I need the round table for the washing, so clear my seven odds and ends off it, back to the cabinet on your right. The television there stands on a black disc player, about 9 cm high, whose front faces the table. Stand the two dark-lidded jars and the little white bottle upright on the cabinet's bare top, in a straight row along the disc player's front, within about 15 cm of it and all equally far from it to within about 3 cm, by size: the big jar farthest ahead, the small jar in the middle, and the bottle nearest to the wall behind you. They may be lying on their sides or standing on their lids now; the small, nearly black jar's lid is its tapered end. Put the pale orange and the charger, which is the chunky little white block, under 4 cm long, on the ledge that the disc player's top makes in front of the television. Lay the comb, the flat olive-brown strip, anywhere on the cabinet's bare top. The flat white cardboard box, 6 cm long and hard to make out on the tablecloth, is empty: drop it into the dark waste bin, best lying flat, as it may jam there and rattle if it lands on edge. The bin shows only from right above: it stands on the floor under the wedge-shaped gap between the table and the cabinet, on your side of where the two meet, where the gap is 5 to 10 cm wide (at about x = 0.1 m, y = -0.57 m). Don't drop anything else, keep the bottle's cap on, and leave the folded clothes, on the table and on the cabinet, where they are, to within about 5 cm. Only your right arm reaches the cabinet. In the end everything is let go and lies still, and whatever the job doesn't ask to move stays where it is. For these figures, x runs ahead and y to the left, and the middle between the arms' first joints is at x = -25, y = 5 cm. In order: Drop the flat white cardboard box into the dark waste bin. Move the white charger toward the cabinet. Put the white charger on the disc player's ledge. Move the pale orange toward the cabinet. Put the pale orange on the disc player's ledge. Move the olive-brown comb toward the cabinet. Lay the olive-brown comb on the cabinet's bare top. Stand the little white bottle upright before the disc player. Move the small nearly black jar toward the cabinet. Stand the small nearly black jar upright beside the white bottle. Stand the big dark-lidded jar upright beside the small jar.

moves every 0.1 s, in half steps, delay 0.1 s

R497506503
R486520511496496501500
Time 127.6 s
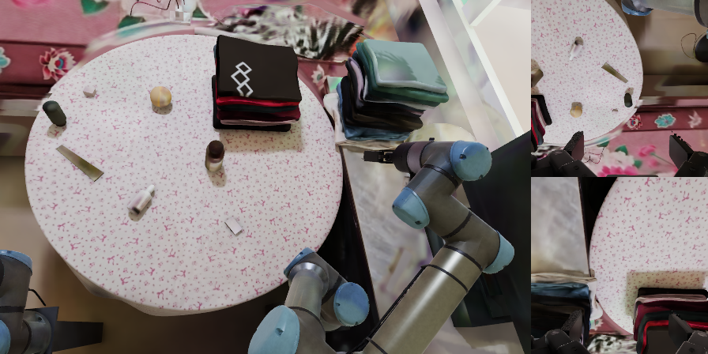C563 R619681361496587549401501490088 L396608311492587549401496490087

R467546526491490504500
R448572539487484505500
R422598545483482506500
R398620545479478505500
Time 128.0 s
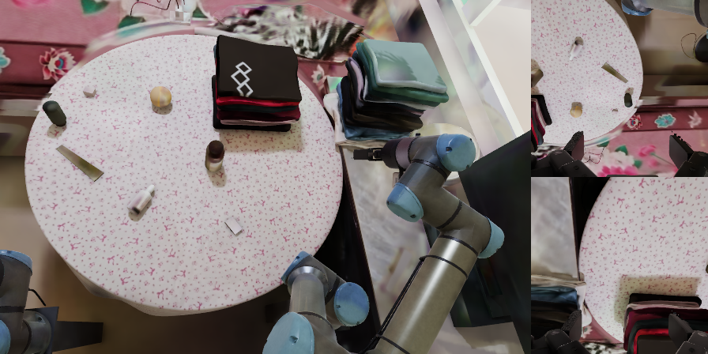C563 R612689366491589544401498483088 L396608311492587549401496490087

R371640539476476504500
R350656525473472500500
R331666505473472498500
R318676479474470494500
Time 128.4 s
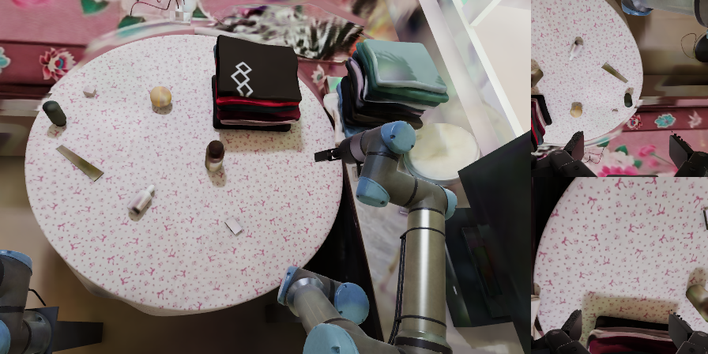C563 R589714372484595528405493469088 L396608311492587549401496490087

R315678449475470489500
R319676421478470485500
R334668399480470484500
R356658384484472483500
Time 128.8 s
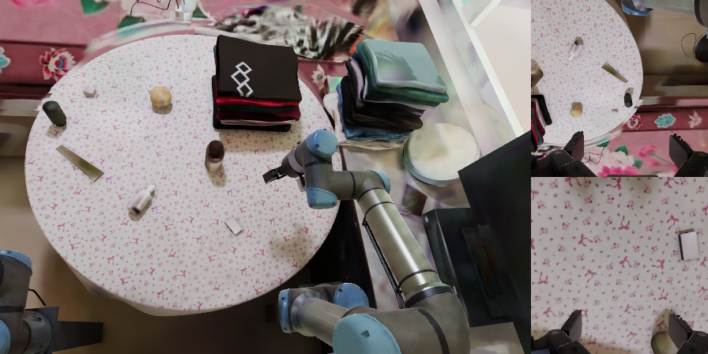C563 R556746363487599511412493453088 L396608311492587549401496490087

R380642376486474483500
R406620380490478484500
R430598393492480485500
R454572416495486489500
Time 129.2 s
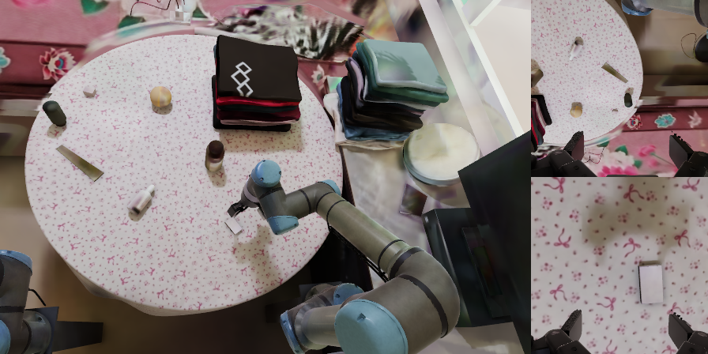C563 R535770342496600501420498440088 L396608311492587549401496490087

R473544447498492492500
R490520476
R499506494
hold
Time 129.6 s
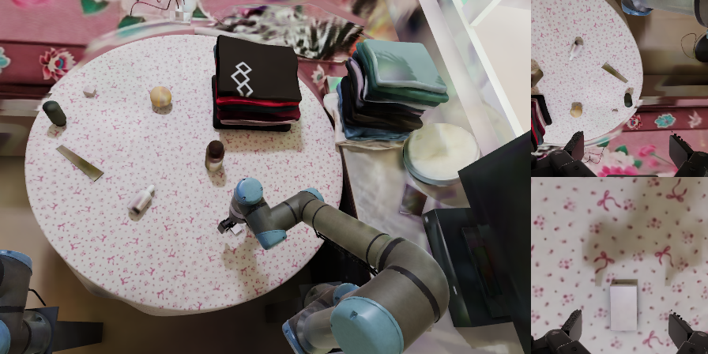C563 R531778333500600500423500436088 L396608311492587549401496490087

hold
hold
R498512500498496500473
R496522501498492500473
R496528499499494502474
